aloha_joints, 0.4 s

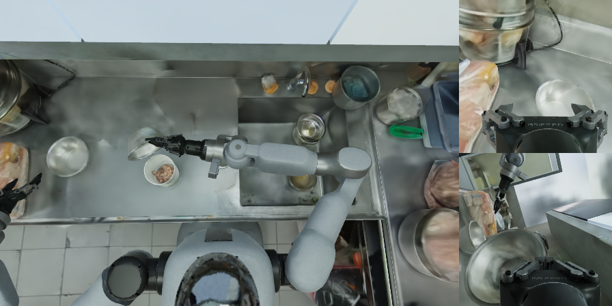R joints 9 57 -64 114 -1 2 9, 376 226 315, 15 99 7, 26 -11 96, 5. L joints 155 -43 -109 -92 -76 32 35, 287 697 154, 78 0 -62, 17 -96 21, 101. Camera 152 -5 1147, 21 -3 -98, -1 -100 3
[2.711, -0.752, -1.910, -1.613, -1.331, 0.557, 0.609, 0.99, 0.152, 0.999, -1.124, 1.994, -0.020, 0.034, 0.159, 0.05]

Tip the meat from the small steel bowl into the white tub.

[2.711, -0.752, -1.910, -1.613, -1.331, 0.557, 0.609, 1.00, 0.128, 1.029, -1.081, 1.812, 0.295, -0.119, 0.057, 0.00]
